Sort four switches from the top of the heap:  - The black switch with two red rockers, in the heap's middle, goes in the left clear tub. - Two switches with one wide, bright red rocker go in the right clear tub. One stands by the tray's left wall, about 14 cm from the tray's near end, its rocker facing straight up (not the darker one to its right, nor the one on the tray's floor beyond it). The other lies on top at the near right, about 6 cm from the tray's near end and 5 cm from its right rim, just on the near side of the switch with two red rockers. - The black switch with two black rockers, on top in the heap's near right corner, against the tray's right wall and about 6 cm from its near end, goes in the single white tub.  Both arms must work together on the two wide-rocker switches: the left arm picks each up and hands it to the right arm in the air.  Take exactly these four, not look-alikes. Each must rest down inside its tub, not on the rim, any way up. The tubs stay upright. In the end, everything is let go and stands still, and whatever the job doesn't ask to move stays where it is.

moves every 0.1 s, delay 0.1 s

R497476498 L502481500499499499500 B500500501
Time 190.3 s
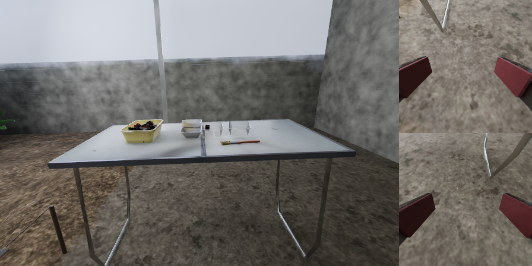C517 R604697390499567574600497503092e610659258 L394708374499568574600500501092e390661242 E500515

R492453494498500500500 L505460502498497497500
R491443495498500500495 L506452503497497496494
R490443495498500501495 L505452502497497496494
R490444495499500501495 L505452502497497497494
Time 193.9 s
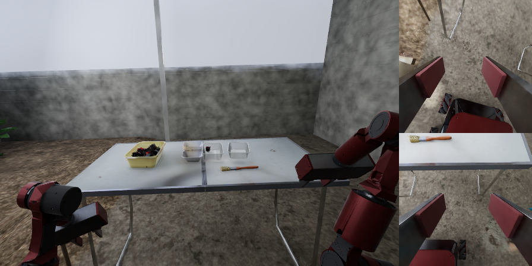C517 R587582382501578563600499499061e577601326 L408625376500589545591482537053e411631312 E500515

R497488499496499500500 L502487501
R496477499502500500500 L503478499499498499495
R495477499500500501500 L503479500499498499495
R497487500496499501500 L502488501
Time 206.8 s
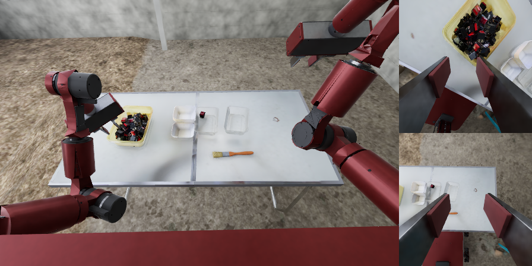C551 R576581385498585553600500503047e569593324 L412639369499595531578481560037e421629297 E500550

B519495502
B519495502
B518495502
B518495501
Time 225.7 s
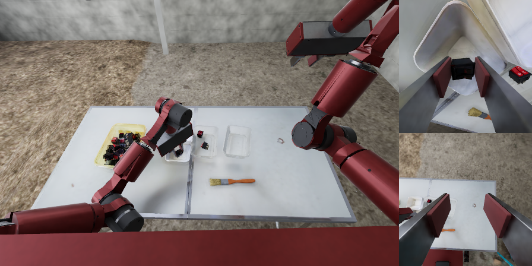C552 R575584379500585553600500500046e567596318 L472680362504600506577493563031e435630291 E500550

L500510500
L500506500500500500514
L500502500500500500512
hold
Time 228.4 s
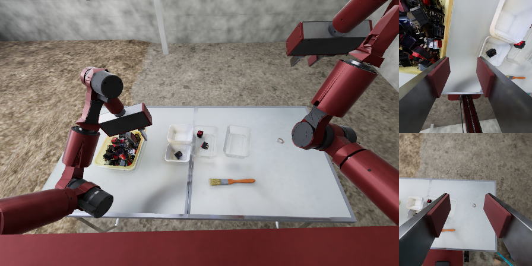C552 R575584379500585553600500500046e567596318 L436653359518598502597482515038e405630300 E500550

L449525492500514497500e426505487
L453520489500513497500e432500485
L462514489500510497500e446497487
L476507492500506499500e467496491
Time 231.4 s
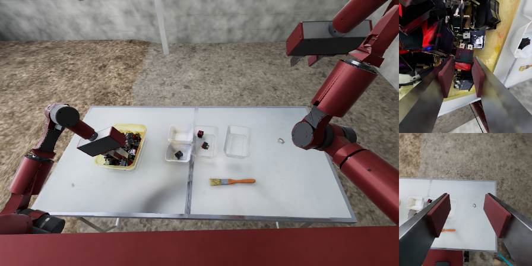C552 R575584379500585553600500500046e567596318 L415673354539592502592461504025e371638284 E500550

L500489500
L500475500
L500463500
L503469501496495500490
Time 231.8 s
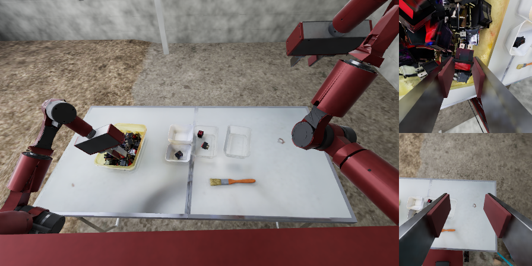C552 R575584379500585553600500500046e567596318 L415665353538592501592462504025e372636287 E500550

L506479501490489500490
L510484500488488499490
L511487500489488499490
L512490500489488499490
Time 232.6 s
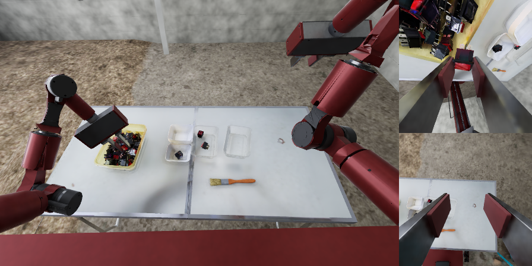C552 R575584379500585553600500500046e567596318 L424654353542589484582470548025e384630299 E500550

L513491500489488499490
L513491499489488499490
L513491499488489499490
L513491500488489500490
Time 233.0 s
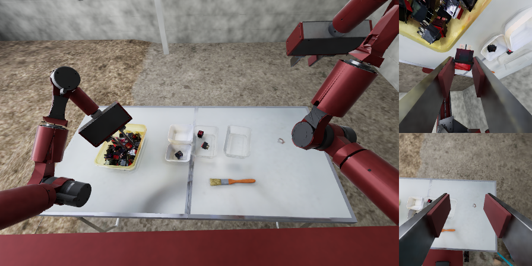C552 R575584379500585553600500500046e567596318 L429651353547585477571479567025e391627303 E500550

L513490500488488500490
L514490500488488499490
L513491500489488499490
L513491500489488499490
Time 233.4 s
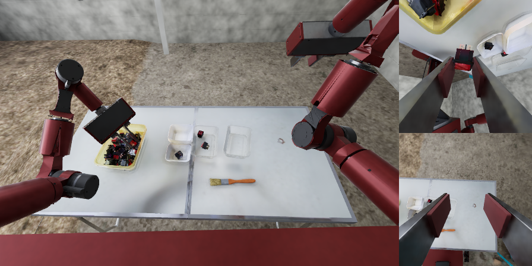C552 R575584379500585553600500500046e567596318 L435647353552581472557492582025e397625305 E500550

L513491499488489499490
L508494499493494500490
L503497500
hold
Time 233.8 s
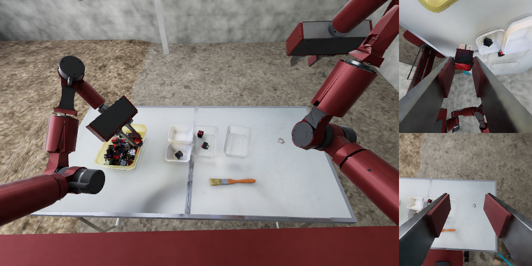C552 R575584379500585553600500500046e566597318 L438645352555577469549500587025e401623306 E500550

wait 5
R497502502500498499500e499502499
R486508509502494496500e496508495
R469516517504489493500e492517489
R450526521505484491500e488524484
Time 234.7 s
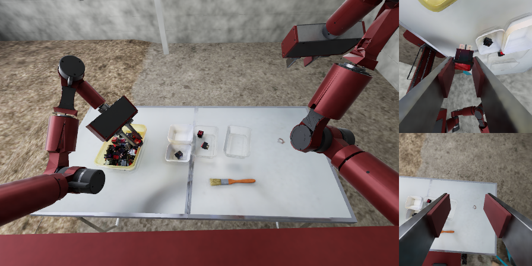C552 R569587383500583556600495508046e564601315 L438645352555577469549500587025e401623306 E500550

R431535522506479491500e485530478
R412544517507474493500e483534473
R395551507507472496500e482535468
R381558493505471499500e481535464
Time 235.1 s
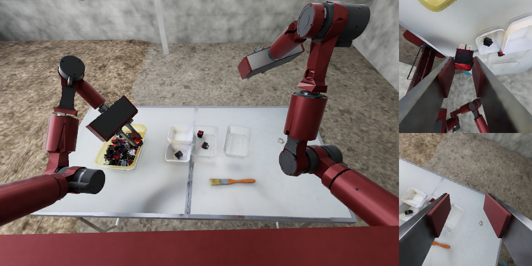C552 R533605391487577563589482541046e558614305 L438645352555577469549500587025e401623306 E500550

R374560476504471503500e481533462
R374560459502472507500e482531459
R381556446500474510500e483527459
R392548438498478512500e485523461
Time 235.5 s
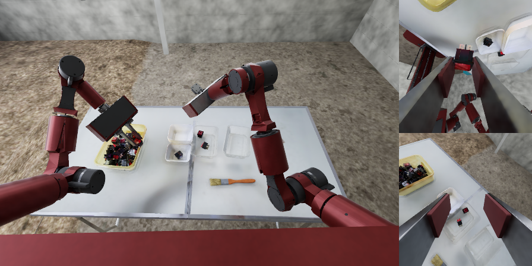C552 R480630376456572554567486573046e551626289 L438645352555577469549500587024e401623306 E500550

R408538437497483512500e487518465
R427528443497487510500e490513471
R448519455497491508500e493509478
R471511473498495505500e496505487
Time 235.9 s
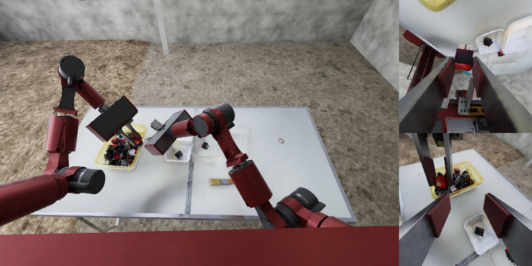C552 R448643352436565540551498586046e547633278 L438645352555577469549500587024e401623306 E500550

R490504490499498502500e498502495
R498501498
hold
hold
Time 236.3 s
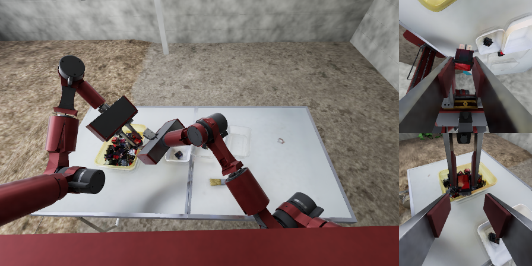C552 R446644350434565538550500587046e546633275 L438645352555577469549500587024e401623306 E500550

hold
R494501501
R489503502
R490502502
R491504504
R491508505
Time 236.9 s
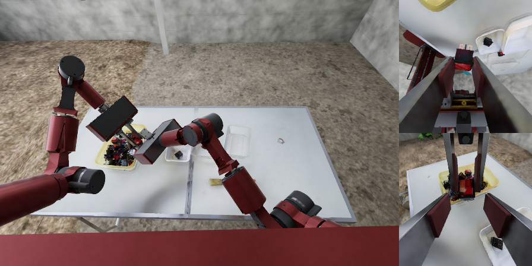C552 R442645351434565538550500587046e544632276 L438645352555577469549500587024e401623306 E500550

R492507504
R494505503
R494504503
R497503502500500500493
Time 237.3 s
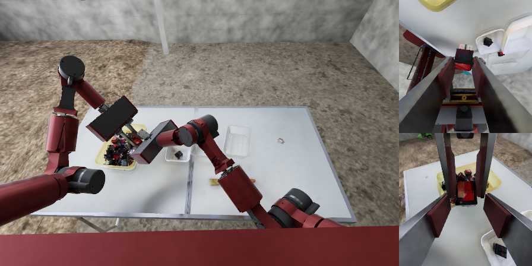C552 R439648352434565538550501586046e543631276 L438645352555577469549500587024e401623306 E500550

R499500500500500500493
R500499500500500500487
R500500500500500500487
R500500500500500500487
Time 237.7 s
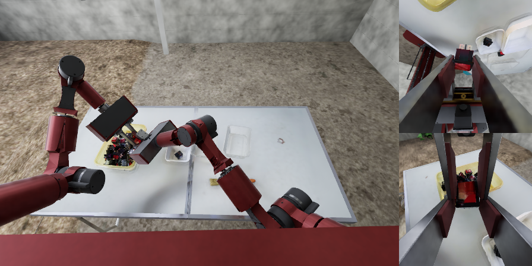C552 R439649352434565538550501587030e543631276 L438645352555577469549500587024e401623306 E500550

R500500500500500500487
R500499500500500500487
R500499500500500500487
R500500500500500500493
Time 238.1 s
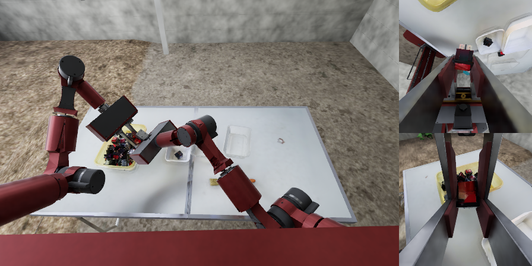C552 R439649352434565538550500587025e543631276 L438645352555577469549501587024e401623306 E500550

R500500500500500500493
R500499500500500500493 L500500500500500500516
L500500500500500500516
L500500500500500500506
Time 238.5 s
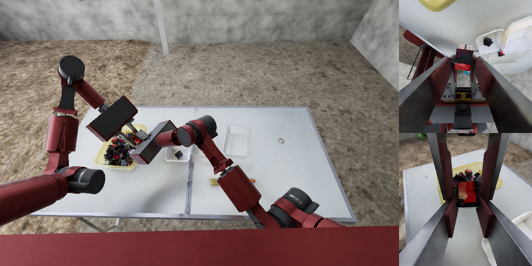C552 R439649352434565538550500587025e543631276 L438645352555577469549501587037e401623306 E500550

hold
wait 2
L497496502
R501499500 L495493503
R501499499 L495492503
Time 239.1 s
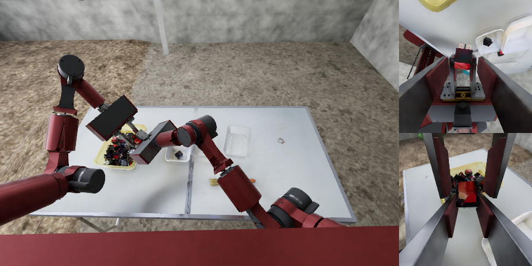C552 R439649352434565538550500587025e543631276 L438644353555577469549500587040e401622307 E500550

R501499499 L495493503
R501498500 L496494503
R508492496 L490486506
R515485491 L484478509
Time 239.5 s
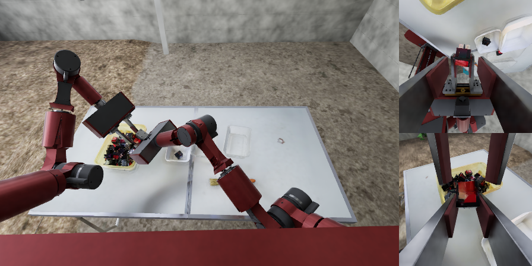C552 R439646351434564538550500587025e543631276 L435640354555577468549500587040e399620309 E500550

R511491494 L489485506
R504498499 L497495502
hold
hold
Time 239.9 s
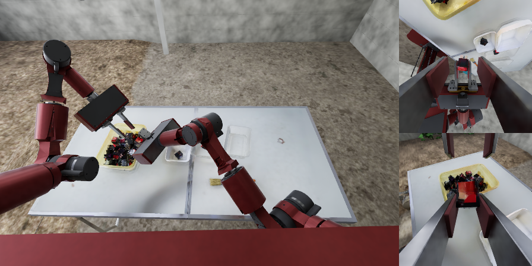C552 R442644350434564538550500587025e545632277 L432636356555577469549500587040e397617312 E500550

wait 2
R510506507500500497490e503500504
R539523526499501489490e511499513
R578541547498502480490e522498525
R613548559495503474490e533496534
R637545559491504472490e539492540
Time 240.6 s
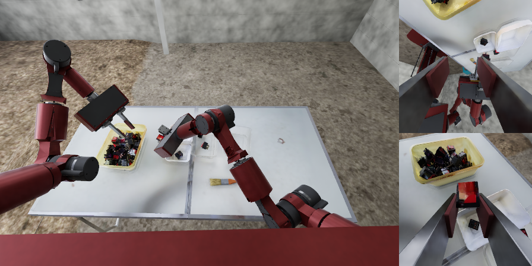C552 R472659367454581536550490586024e553631285 L432636356555577469549500587040e397617312 E500550

R646533549487504474490e542488541
R641520533485503478490e542485538
R622507518485502484490e539485532
R593500508487502490490e531486524
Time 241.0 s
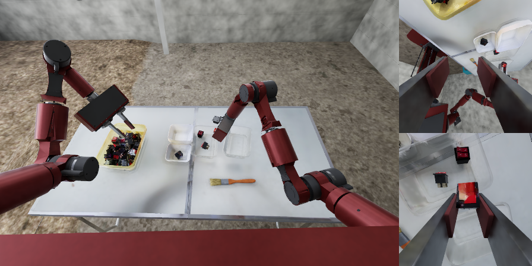C552 R530669381484597519550491586024e568627299 L432636356555577469549500587040e397617312 E500550

R556497503492502494490e519490515
R521498500497501498490e508496506
R503499500
hold
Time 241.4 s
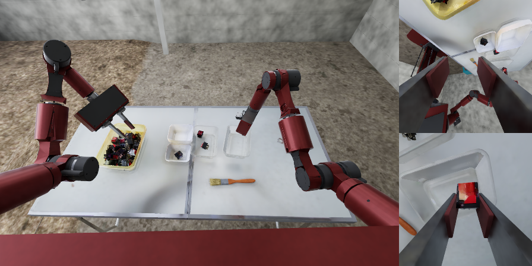C552 R544669382489599512551495586024e574624304 L432636356555577469549500587040e397617312 E500550

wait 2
R499505501
R498511503501499500490
R497513503502499501490
R497513503
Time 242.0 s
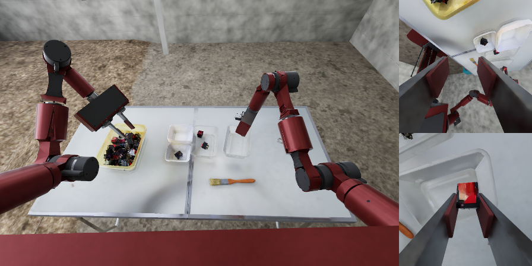C552 R543672383488598513550494586024e574625303 L432636356555577469549500587040e397617312 E500550

R498513503501500500490
R499508502
R499509501
R499512500
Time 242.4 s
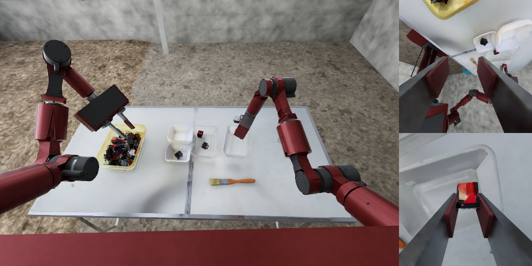C552 R542676384488598514550493586024e574626302 L432636356555577469549500587040e397617312 E500550

R500514500
R500510500
R500508500
R500510500
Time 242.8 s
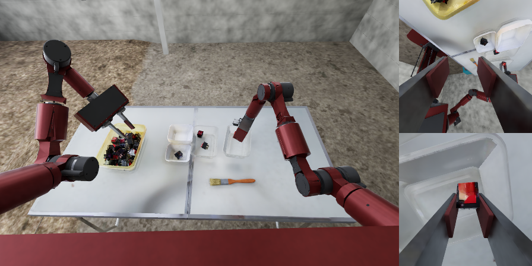C552 R542681384488598514550493586024e574627301 L432636356555577469549500587040e397617312 E500550

R500507499501500500514
R500502500501500500512
hold
hold
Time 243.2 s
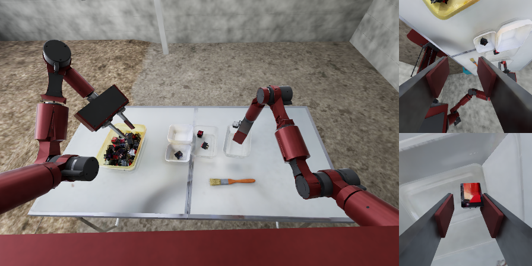C552 R542683384488598515550493586036e575628300 L432636356555577469549500587040e397617312 E500550

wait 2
R500492500
R500484500
R500471500500500500510
R500462500500500500510
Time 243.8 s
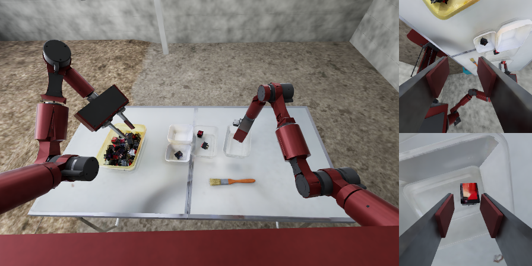C552 R542677383489598515550493586043e574627301 L432636356555577469549500587040e397617312 E500550

R500476501
R500493501
hold
hold
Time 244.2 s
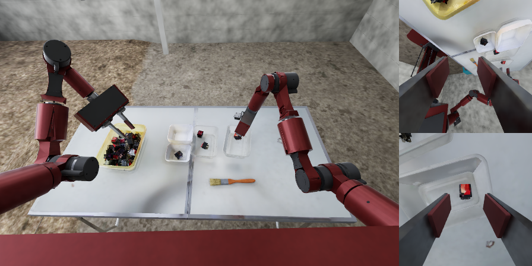C552 R542671384488598515550492586045e574625303 L432636356555577469549500587040e396617311 E500550

hold
L496507506500497504500e495500500
L482526520502490514500e483500499
L463546535504484526500e470500499
L444558542507481533500e462499498
L432557543510483534500e461498497
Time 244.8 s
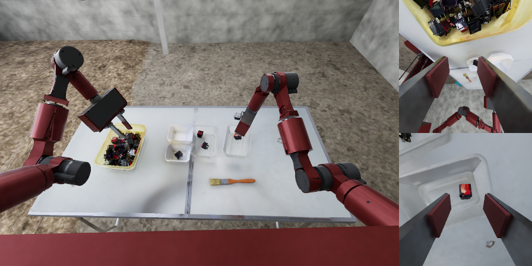C552 R542671384488598515550492586045e574625303 L421650367538591481532507595040e389617311 E500550

L434546536511487530500e467498496
L455527522508493519500e479499497
L482510508503498508500e491499499
L496501501
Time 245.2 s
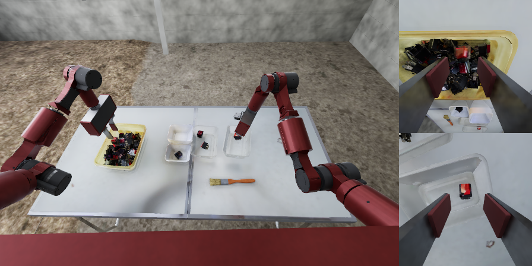C552 R542671384488598515550492586045e574625303 L399666379505600496514503599040e378616310 E500550

hold
hold
hold
L498506500500499500500
L496511499500497500500
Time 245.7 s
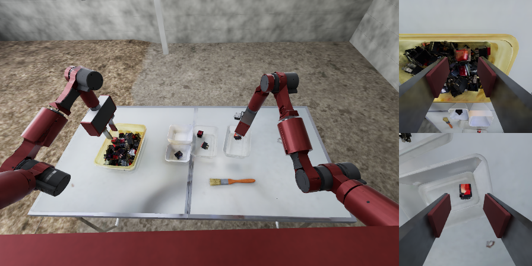C552 R542671384488598515550492586045e574625303 L399666379505600496514503599040e377616310 E500550

L496512499500496500500
L497509499
L498510499
L500513499
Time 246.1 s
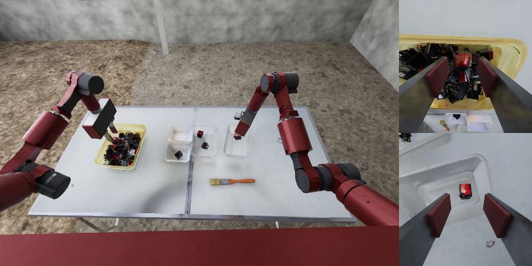C552 R542671384488598515550492586045e574625303 L398671379504600497510503599040e377618308 E500550

L500511499
L501508500
L501505500
L500503499
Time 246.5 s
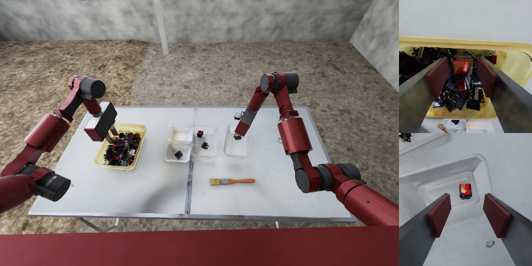C552 R542671384488598515550492586045e574625303 L397675379504600496509503600040e377619307 E500550

L500501500500500500493
L500500500500500500493
L500499500500500500487
L500499500500500499487
